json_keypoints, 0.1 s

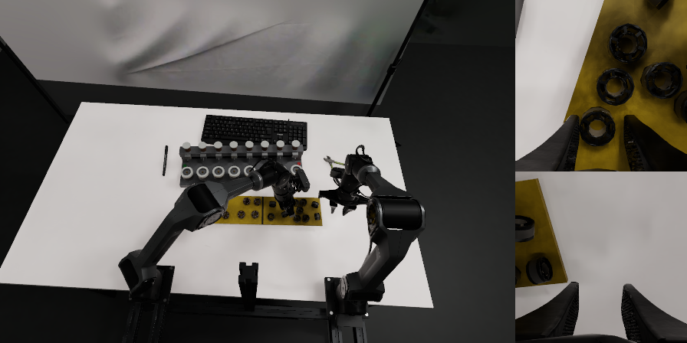R 267 -291 74, -19 2 -98, -12 -99 0, 33. L 307 -117 23, 6 -22 -97, -93 -36 2, 33. Camera -131 -20 983, 50 1 -86, 6 -100 2
{"right": {"points": [289.8, -293.0, 191.8, 270.0, -264.3, 73.9, 263.7, -317.2, 74.1]}, "left": {"points": [300.2, -91.0, 139.6, 282.7, -126.6, 23.3, 332.3, -107.4, 22.1]}}

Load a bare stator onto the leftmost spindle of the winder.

{"right": {"points": [290.1, -292.9, 191.6, 270.1, -264.7, 73.8, 264.0, -316.7, 74.0]}, "left": {"points": [304.8, -90.7, 139.3, 288.7, -127.5, 23.2, 337.8, -108.1, 22.2]}}
